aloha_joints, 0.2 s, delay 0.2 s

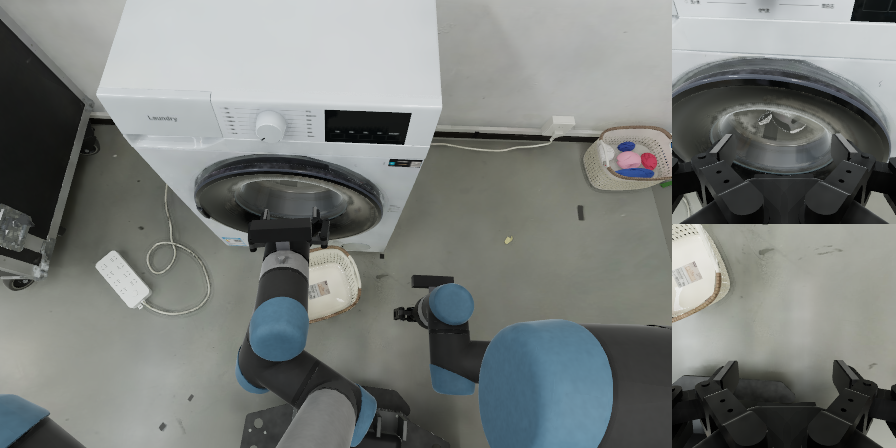R joints -179 -39 126 -177 -90 1, 451 -111 400, 0 0 -100, 0 -100 0, 85. L joints -209 -62 134 -212 -62 -21, 604 200 707, 82 8 -57, 10 -100 0, 85. Camera 347 101 1374, 34 2 -94, 5 -100 0
[-3.649, -1.078, 2.338, -3.697, -1.081, -0.374, 0.99, -3.126, -0.680, 2.196, -3.086, -1.572, 0.018, 0.99]

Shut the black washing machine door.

done
